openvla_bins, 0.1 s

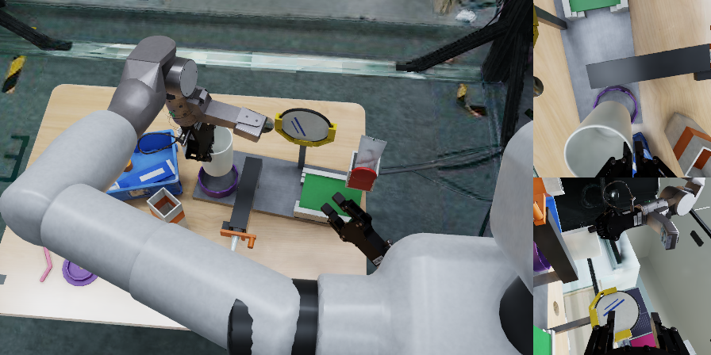R 125 52 1039, -68 -72 12, 32 -44 -84, 41. L -117 -43 1109, 16 50 85, -32 84 -44, 4. Camera 1115, 0 -49 -87

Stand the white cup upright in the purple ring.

128 128 128 128 128 128 154 128 130 130 128 128 128 0
